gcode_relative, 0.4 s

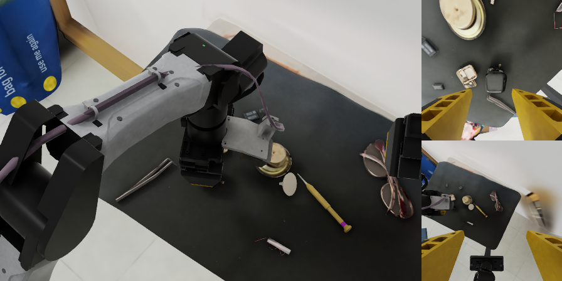R 277 -274 310, 47 -1 -88, 0 -100 1, 94. L 361 8 67, 1 -1 -100, -100 1 -1, 63. Camera -20 -50 819, 48 7 -88, 14 -99 0

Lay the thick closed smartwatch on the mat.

T2 G91 G1 X-0.5 Y-0.3 Z-17.8 A-0.1 B0.1 C-0.8 S62.1
